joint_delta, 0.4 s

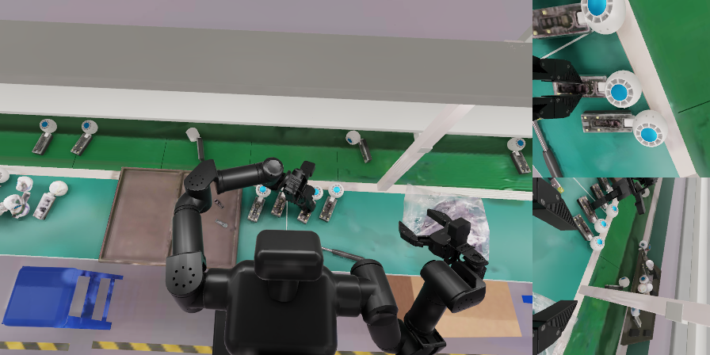R joints 26 -21 -75 -153 0 73 97, 265 -445 270, 73 34 -59, 40 -91 -2, 108. L joints -77 14 -93 -84 154 42 63, 346 -124 52, -11 -23 -97, -43 -87 26, 17. Camera -33 44 1276, 39 0 -92, 3 -100 1

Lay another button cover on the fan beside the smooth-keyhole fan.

L504501500501495499497487
